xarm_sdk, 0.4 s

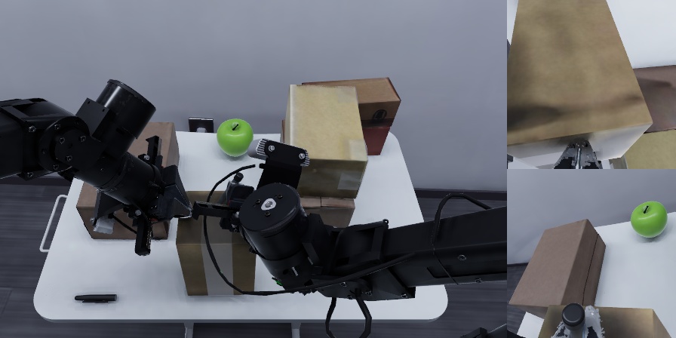R 240 6 229, 84 39 -36, 19 -86 -48, 9. L 228 78 191, 15 -51 -84, 99 1 17, 0. Camera -120 -4 698, 65 -3 -76, -2 -100 2
right.set_servo_cartesian([239.7, 5.9, 228.7, -127.3, -53.2, -33.7])
right.set_gripper_position(83)
left.set_servo_cartesian([228.3, 77.8, 191.2, 168.7, 30.6, 84.6])
left.set_gripper_position(0)

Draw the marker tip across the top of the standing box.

right.set_servo_cartesian([209.9, 5.2, 212.0, -133.7, -52.7, -26.6])
right.set_gripper_position(0)
left.set_servo_cartesian([223.3, 89.7, 174.7, 170.9, 26.7, 86.6])
